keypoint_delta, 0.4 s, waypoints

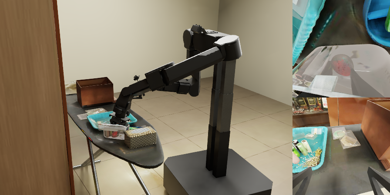R -113 716 2008, -88 36 -30, -32 2 95, 99. L -170 787 1613, -27 96 -8, 88 22 -42, 32. Camera 823, 0 34 94, 100 0 0

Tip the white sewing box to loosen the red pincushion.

L501500497490497498509503490
